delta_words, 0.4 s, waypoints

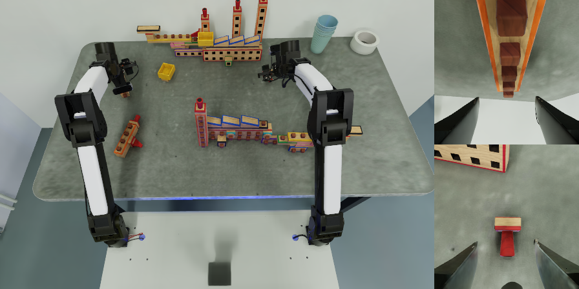R 213 763 743, -15 76 64, 97 0 23, 51. L -419 757 762, -25 70 67, -94 0 -35, 53. Camera 823, -1 88 48, 100 1 0

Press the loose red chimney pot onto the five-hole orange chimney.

R right 0 open 1 L right 1 down 7 near 2 tipnear 1 open 1
